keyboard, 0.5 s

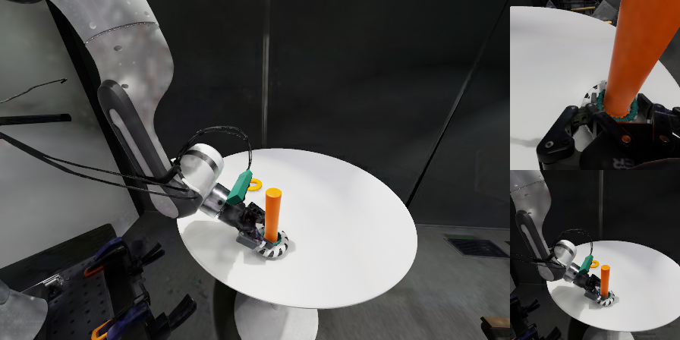R 46 418 349, 82 55 -17, -18 -3 -98, 65. Camera 454, 0 49 87, 100 1 0

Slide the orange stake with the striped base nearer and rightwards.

> x40
